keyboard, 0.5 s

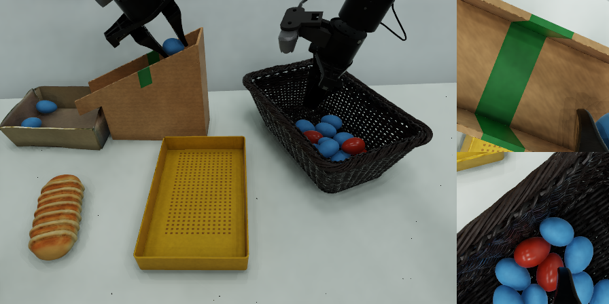R 138 310 499, -24 96 14, 29 -6 95, 44. L -99 234 535, 37 88 30, 82 -46 33, 30. Camera 416, -2 66 75, 100 2 0

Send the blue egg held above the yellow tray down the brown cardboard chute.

R> d7 f8 w6 i1 q2 l2 L> f7 w3 i1 j1 x30
